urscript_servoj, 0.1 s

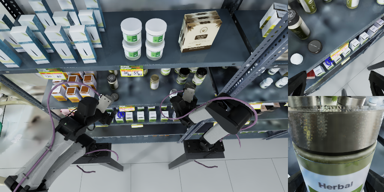R joints 39 91 15 33 59 31, 292 -259 65, 83 -43 -35, -41 -90 14, 66. L joints -33 30 32 -45 0 6, 178 193 171, 62 -41 -68, -61 -79 -8, 82. Camera -158 25 905, 48 -2 -88, -4 -100 0
servoj([0.6819, 1.5874, 0.2628, 0.5674, 1.0277, 0.5359]) # right
rq_move(68) # right
servoj([-0.5796, 0.5225, 0.5607, -0.7788, 0.0032, 0.1053]) # left
rq_move(23) # left

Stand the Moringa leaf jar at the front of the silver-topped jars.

servoj([0.4994, 1.9289, 0.3015, 1.0602, 1.2188, 0.4959]) # right
rq_move(111) # right
servoj([-0.5771, 0.5037, 0.5522, -0.7953, 0.0218, 0.0261]) # left
rq_move(21) # left
